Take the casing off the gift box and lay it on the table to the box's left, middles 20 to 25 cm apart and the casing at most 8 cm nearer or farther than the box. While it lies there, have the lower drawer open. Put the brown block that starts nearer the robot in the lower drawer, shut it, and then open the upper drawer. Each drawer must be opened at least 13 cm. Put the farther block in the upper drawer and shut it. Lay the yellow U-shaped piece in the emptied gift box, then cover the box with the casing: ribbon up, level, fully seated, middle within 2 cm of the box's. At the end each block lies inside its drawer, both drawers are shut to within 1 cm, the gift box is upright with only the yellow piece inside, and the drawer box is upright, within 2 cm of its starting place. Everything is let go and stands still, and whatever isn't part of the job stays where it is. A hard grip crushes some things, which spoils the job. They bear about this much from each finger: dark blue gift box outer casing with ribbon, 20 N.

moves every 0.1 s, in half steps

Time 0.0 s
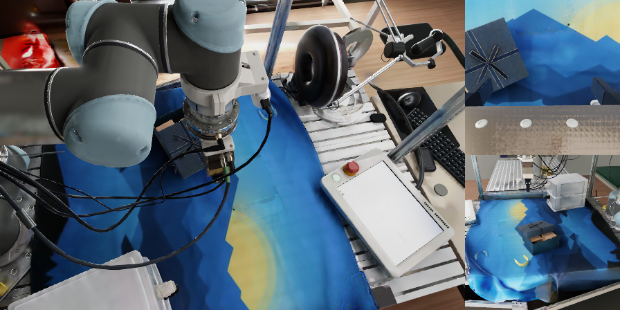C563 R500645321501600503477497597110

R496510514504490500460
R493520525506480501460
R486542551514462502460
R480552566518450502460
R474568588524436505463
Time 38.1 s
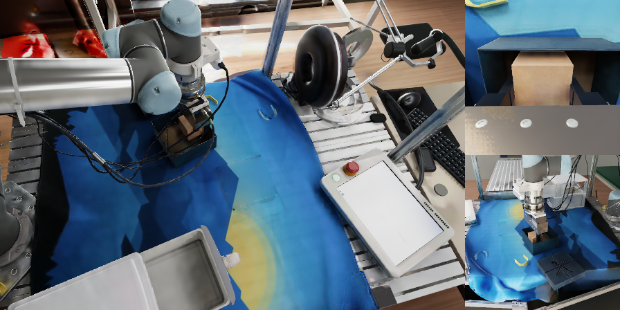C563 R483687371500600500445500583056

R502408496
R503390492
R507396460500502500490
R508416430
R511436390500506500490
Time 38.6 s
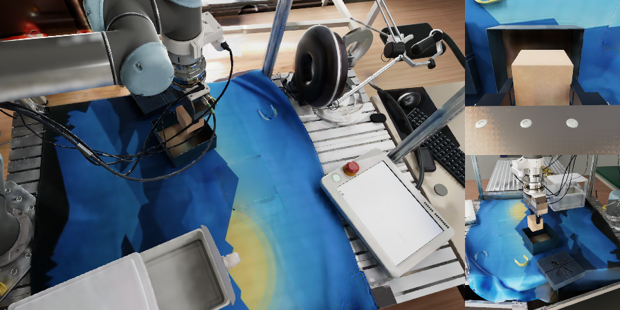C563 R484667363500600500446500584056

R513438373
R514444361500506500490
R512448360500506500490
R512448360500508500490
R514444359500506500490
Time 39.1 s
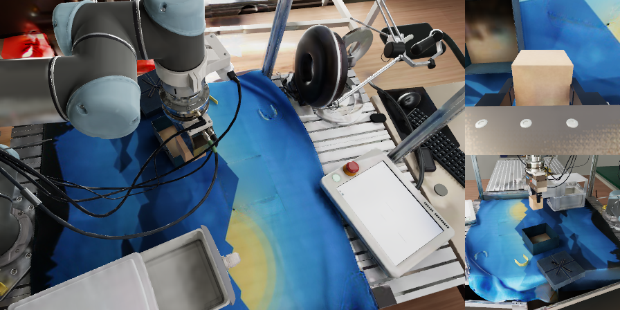C563 R487654332500600500450500587056

R512446360500506500490
R514444361
R512448360500506498490
R514452359500506500490
R513466354500506500490
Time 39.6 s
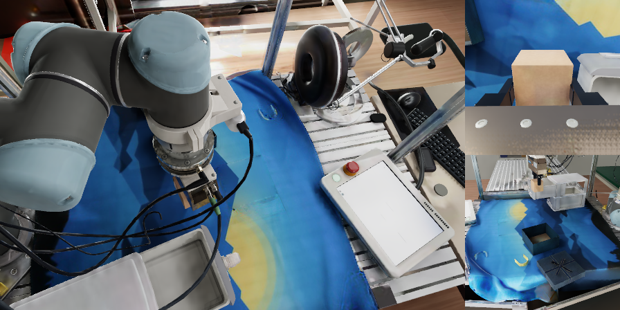C563 R490643300500600500454500589056

R513476353500506500490
R513490351
R513494353500506500490
R511502372
R508506392500506500490
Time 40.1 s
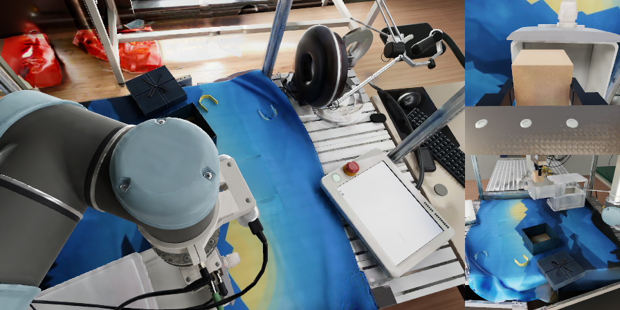C563 R492641269500600500458499591056

R506518434
R504528462
R501524490
R500512496
hold
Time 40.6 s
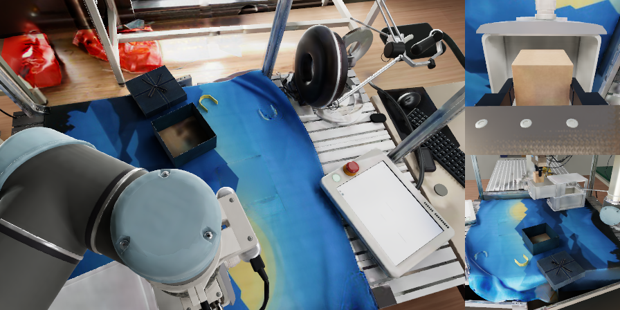C563 R493645262500600500459500591056

hold
R500518500
R500534500
R500564500
R500580500
R500580500
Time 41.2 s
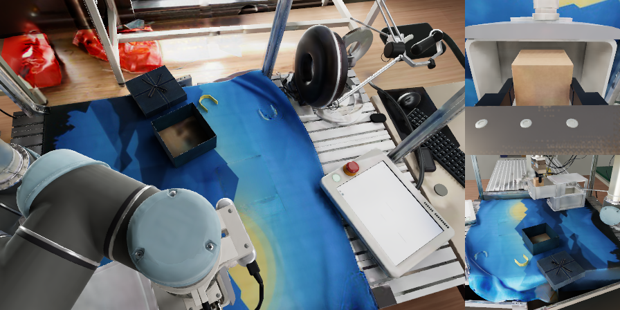C563 R493657262500600500459499591056

R500568500
R500548500
R500538500
R500518500500500500517
R500508500500500500517
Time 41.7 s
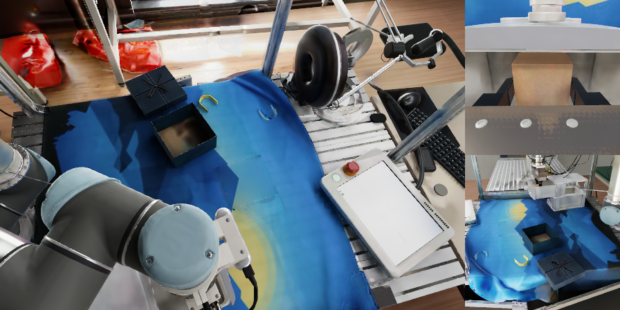C563 R493666262500600500459500591065

R500500500500500500513
hold
hold
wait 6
R500480500
R500462500
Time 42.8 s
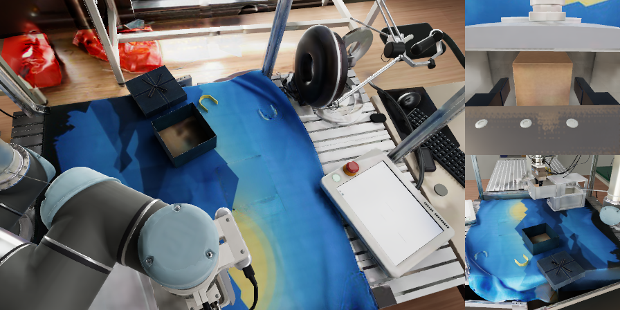C563 R493664262500600500459499591072

R504434502
R506424503
R531436514495500506500
R552464524495500511500
R579490535492500517500
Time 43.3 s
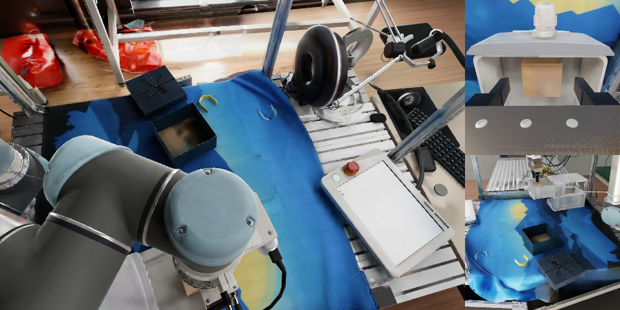C563 R499652265495600498459500591072

R586498538492500517500
R571516532492500513500
R548532524495500509500
R517550508
R506554503
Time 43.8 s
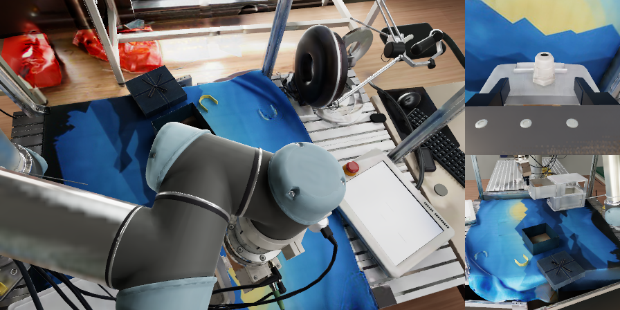C563 R511657270487599494459500591072

R479538492
R464516484
R441500471500500502500
R429502466497500506500
R416502460497500508500
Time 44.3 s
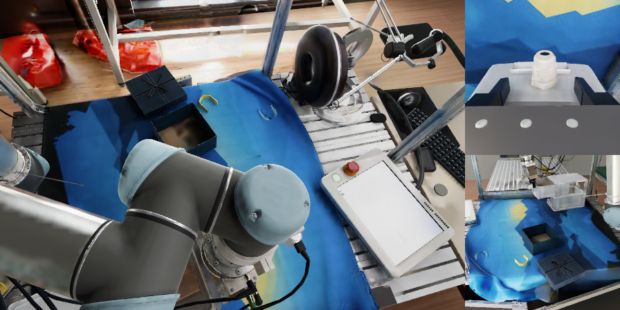C563 R500661265485599493459500591072

R410502460497500508500
R404500457497500508500
R406500457495500509500
R422500463495500507500
R435502470497500506500
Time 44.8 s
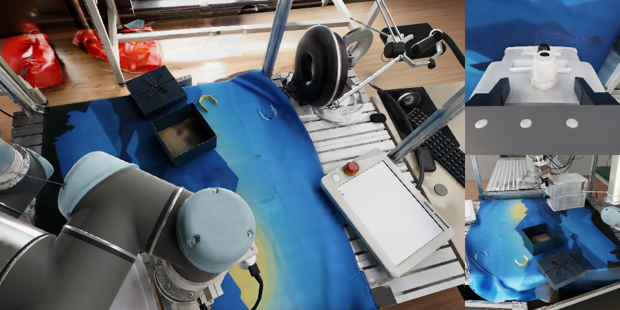C563 R481661256479597490459500591072

R454500481
R466500484
R483500492
R493502495
R498500500
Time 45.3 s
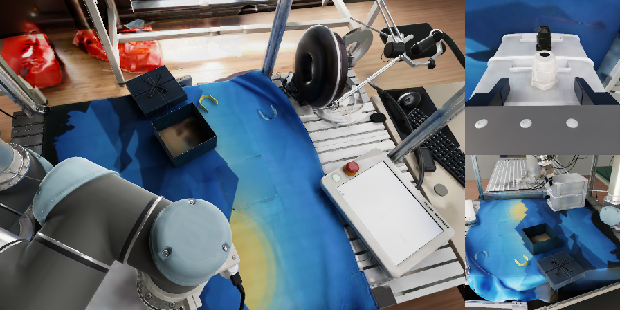C563 R476661254478597490459500591072

hold
R515496510
R534492520
R561486543
R572486559
R556496591502496498460
R530508610502494496460
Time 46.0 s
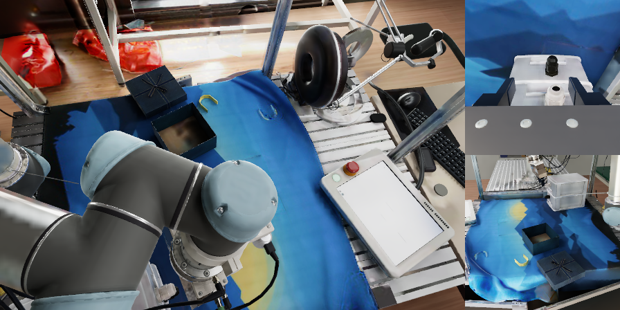C563 R487659266479597490458500591050

R509520636505492494473
R504522643503492494492
R501522649505490494500
R501522649503490494500
R501522649505490494500
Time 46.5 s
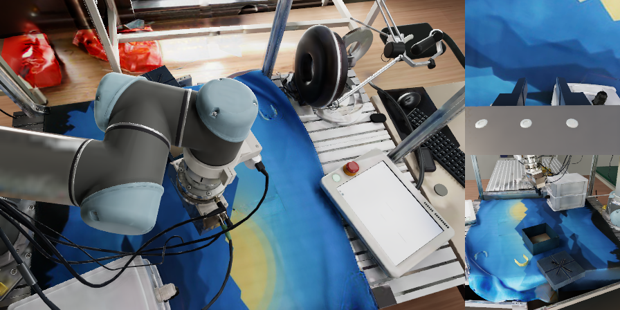C563 R488664299484598492451499587033

R501522651505490493500
R501524651505490494500
R501526651505490494500
R501526651503492494500
R503522651505492493500
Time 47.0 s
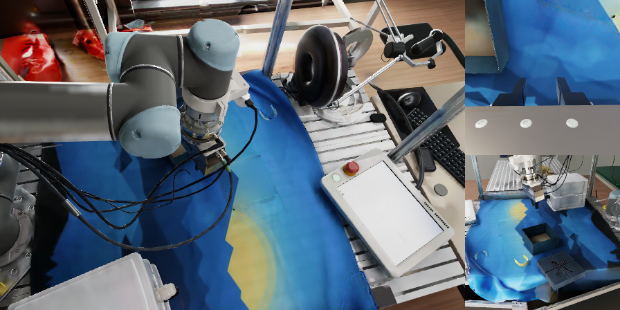C563 R489669332489599494445499583033

R503522651505492494500
R503522649505490494500
R503524649503490494500
R503524651505490493500
R503524651505490494500
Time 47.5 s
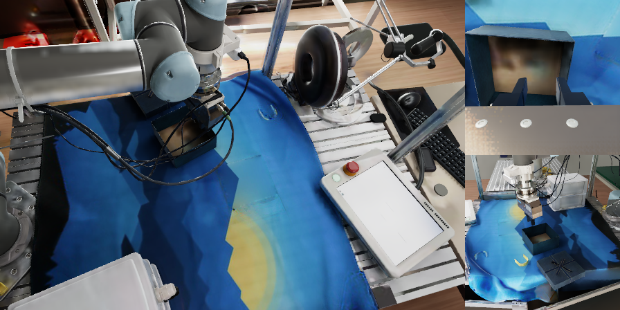C563 R489674366494600496438499579033

R501522651505490494500
R501522651503490494500
R501524651505490494500
R501538635505492494500
R501550617504494496500
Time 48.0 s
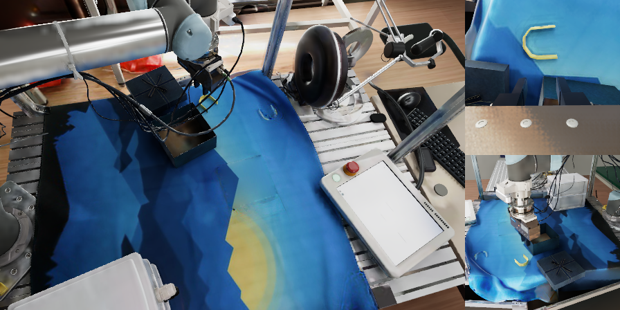C563 R490681398499600499433500574033

R500552570
R502546538
R501528508
R498516504
hold
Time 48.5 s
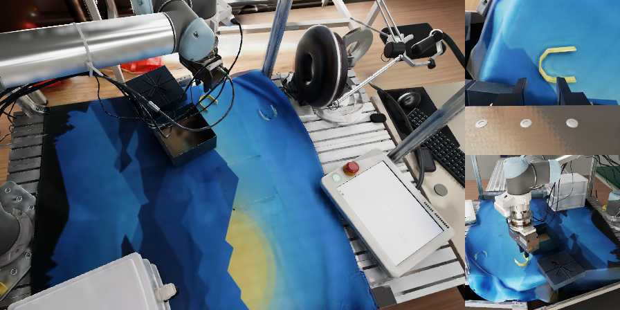C563 R490688405499600500432500573033

hold
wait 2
R500522502
R500542500
R500566500
R500574500
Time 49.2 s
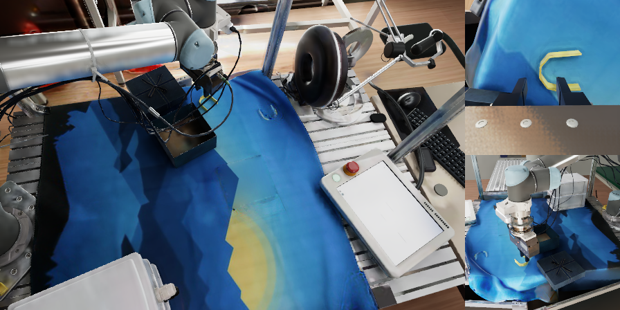C563 R490695405499600500432500573033

R500562500
R498544500
R498520500500498498468
R500510500500498498468
R500502498500500500482
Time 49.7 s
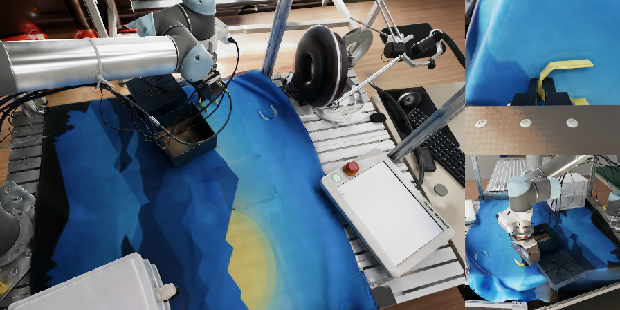C563 R490703406500600500432500573007

R500500498498500500495
R500500498498500500495
R502502500500500500495
hold
hold
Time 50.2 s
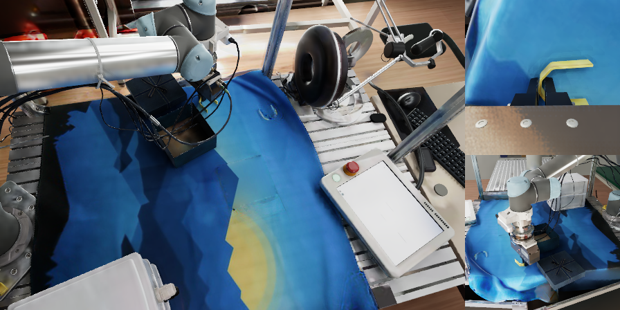C563 R490703405500600500432500573007

hold
hold
R500480498
R500460498
R500420498
R500394498
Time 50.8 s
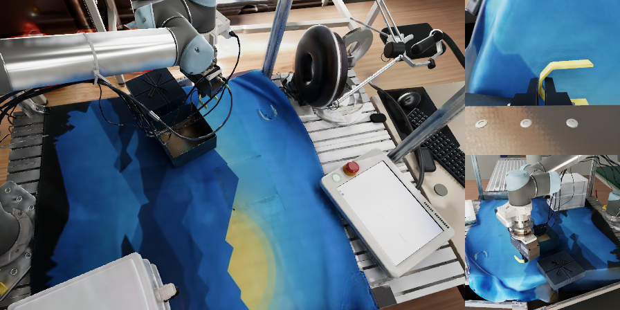C563 R490695405499600500432500573007

R495388475500514498495
R487402454500526500495
R474438414500548500495
R464464389500560500495
R457488368498572498495
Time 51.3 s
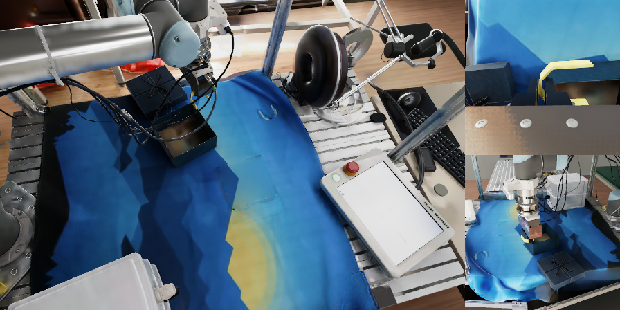C563 R485679390499600500457500590007

R459492366498574500495
R463502385500564500495
R471504404500552500495
R482518446500530498495
R491528469500518500495
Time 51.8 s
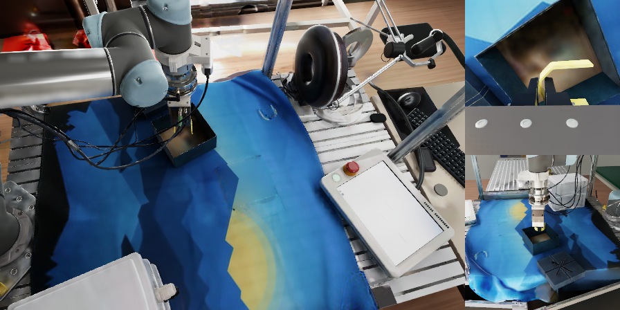C563 R478681368500600500497500600007

R497522492
R498508496
hold
hold
R498516498
R498532498
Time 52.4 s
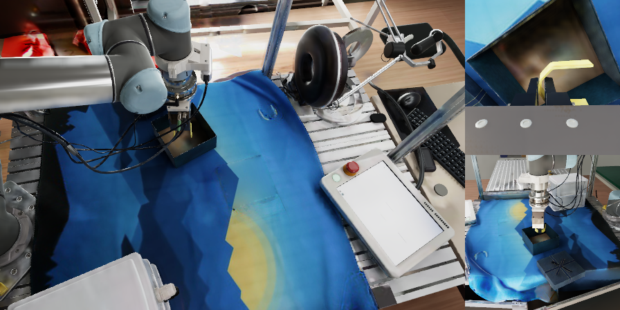C563 R478684368500600500499500600007

R498560500
R500576500
R500576500
R500564498
R498544498
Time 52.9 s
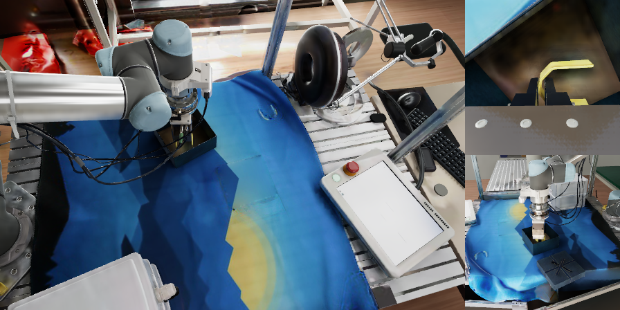C563 R478698368500600500499500600007

R498536498
R498518500498498500517
R500510500498498500517
R500502500500500500513
hold
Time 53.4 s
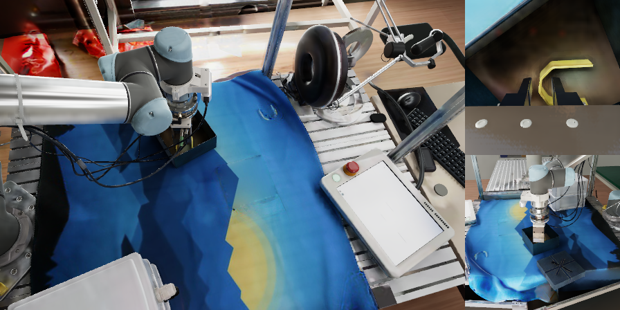C563 R478702368500600500498500600022

hold
hold
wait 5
R500478500
R500458500
R500418500
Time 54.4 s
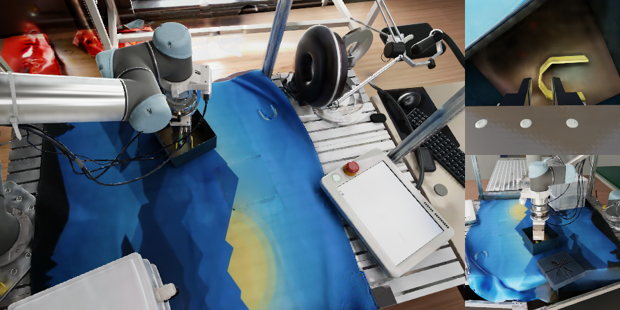C563 R477697367499600500499500600022

R502396500
R499396510500502498500
R494416517500504498500
R474454549500516500506
R461476574500526500506
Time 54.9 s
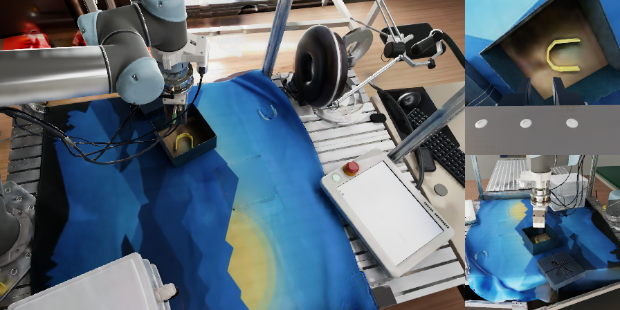C563 R475680373500600500504500600026

R441498608500538500500
R434500621500542500500
R429502631500544500500
R429504631500544500500
R444526604500536500500
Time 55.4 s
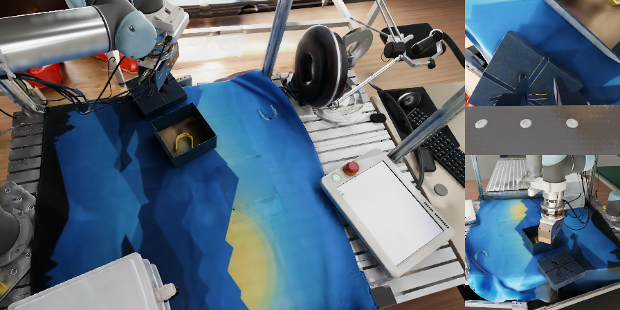C563 R460680400500600500536500593028

R456548582500528500500
R477556544500514500500
R485552522498508502500
R498530504
R500516502
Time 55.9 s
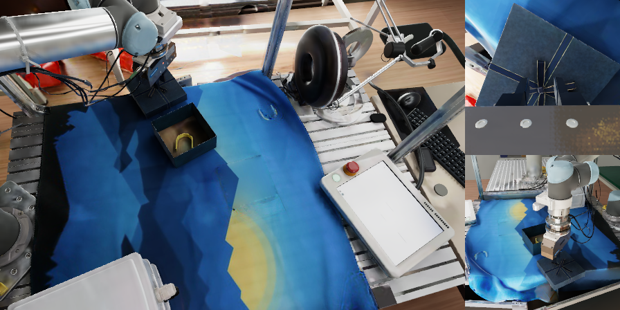C563 R455689408500600500546500589028

hold
hold
R500518500
R500532500
R500536500
R500528500
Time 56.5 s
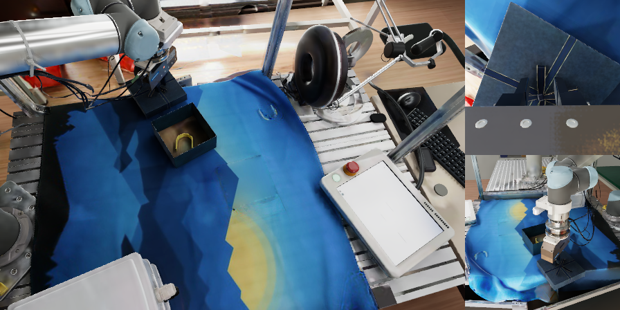C563 R456693408500600500546500589028

R500514500500498500495
R500508500500498500495
R500502500500498500490
R500502500500500500490
R500502500500500500490
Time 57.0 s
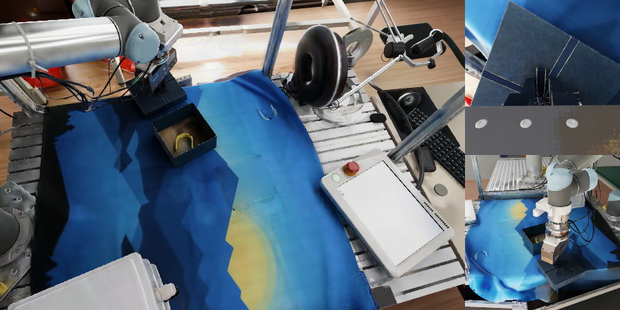C563 R456695408500600500545500589015

R500500500500500500492
R500500500500500500494
hold
hold
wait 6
R500482500
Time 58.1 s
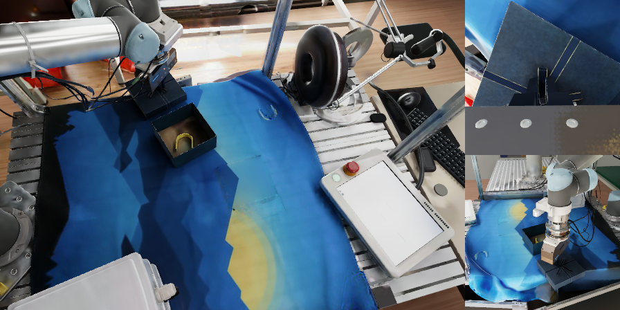C563 R455695408500600500545501589009

R500464500
R502428500
R502404500
R512390487
R519392474
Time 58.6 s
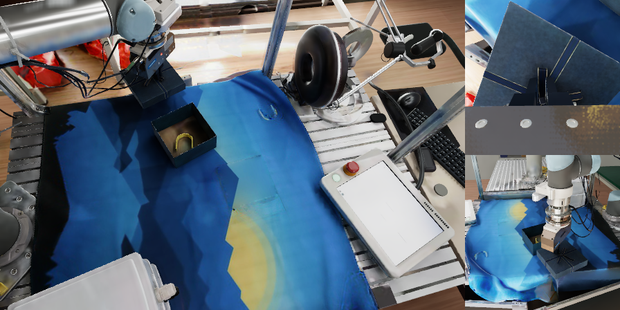C563 R456678406499600499545501589009

R541420444496502500500
R553446426494502499500
R568480399492502501500
R573494392492502501500
R575504386492502501500
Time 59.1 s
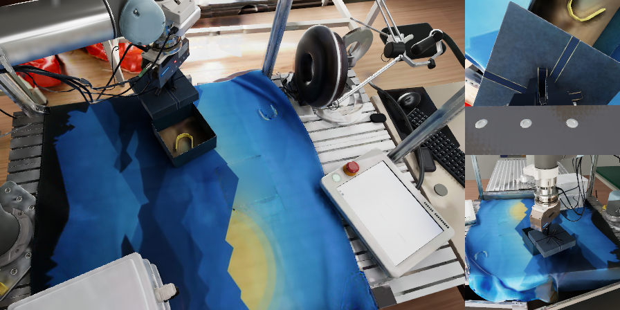C563 R469670387499600494546506588009

R573508388490502501500
R566506399492502501500
R559506410492502501500
R543504437
R529504455
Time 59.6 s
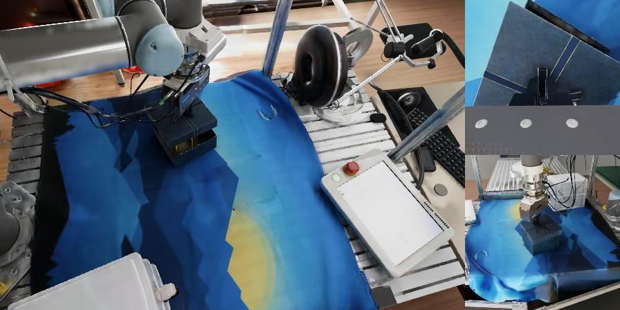C563 R482671367498599488548511587009

R514502480
R505500491
hold
hold
R502512498
R504526500498502500500
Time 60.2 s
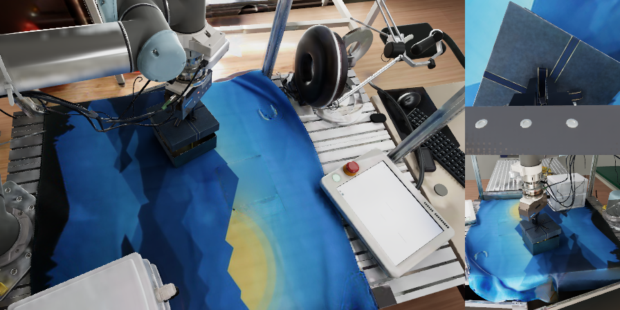C563 R483672365498599488548511587009

R504530496
R503524494
R499514490
R497506488
R498502484
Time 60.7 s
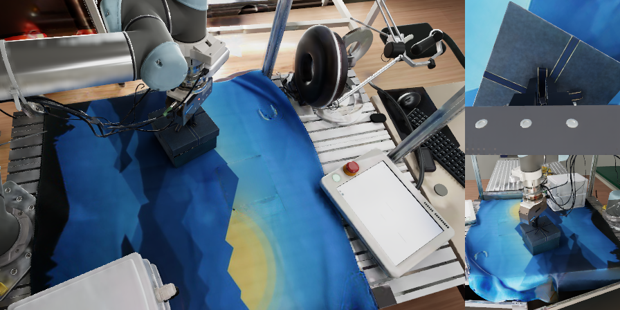C563 R483677364497599487548512587009

R498500484502500500500
R499504488508500499500
R499508494512500497500
R500512496515500496500
R500512496514500498500
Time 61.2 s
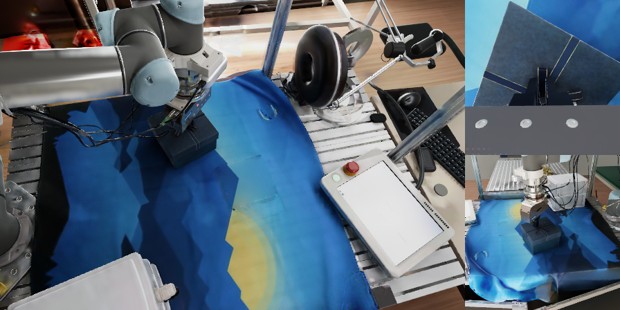C563 R483678362498600494548506587009

R500518496512500497500
R500522498510500499500
R500528500
R502528502
R500520502
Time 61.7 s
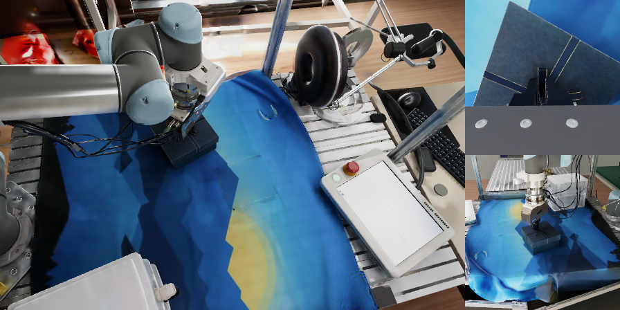C563 R483684361499600500548500588009

R500510500
hold
hold
hold
R500500500500500498522
R500500500500500498522
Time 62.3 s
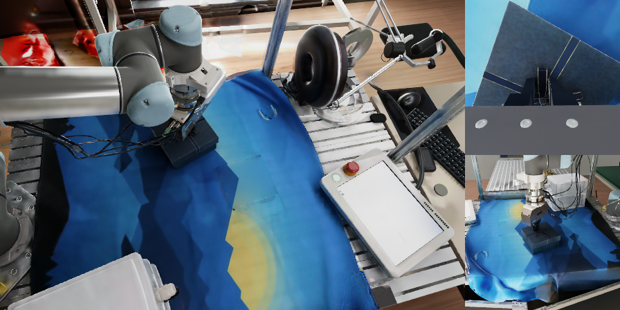C563 R483685361499600500548500588022

R500500500500500500514
hold
hold
hold
hold
R500484500
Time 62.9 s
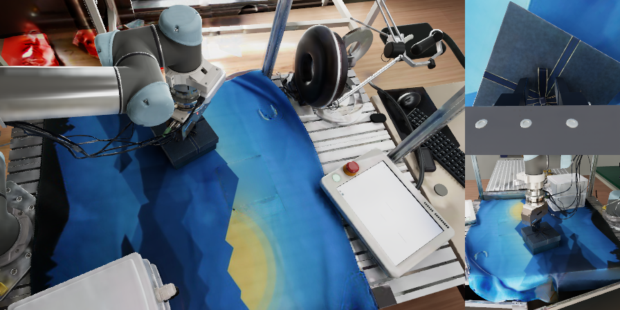C563 R483684361499600500548500588029

R500468500
R500438500
R500418500
R502408500
R502412500
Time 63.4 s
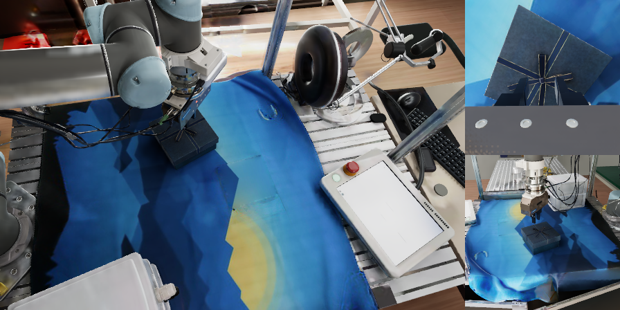C563 R483670361499600500548501588029

R502434500
R500452500
R500478500
R500488500
hold
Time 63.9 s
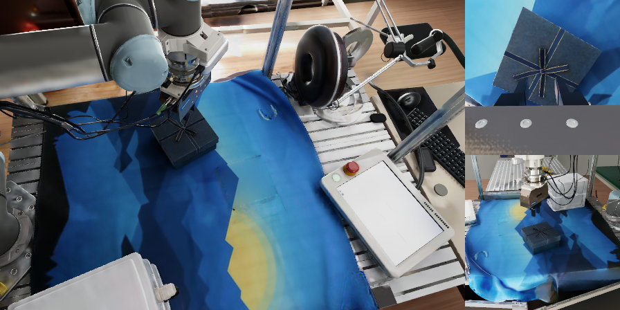C563 R483662362499600500548501588029

hold
hold
hold
hold
hold
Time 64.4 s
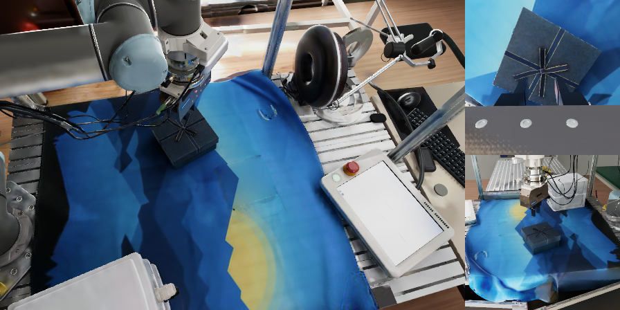C563 R483662362499600500548500588029

hold
hold
hold
hold
hold
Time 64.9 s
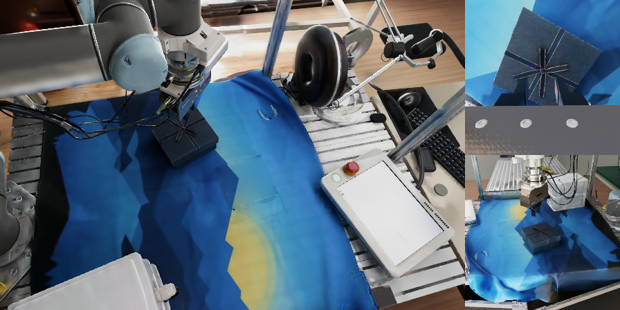C563 R483662362499600500548500588029

done
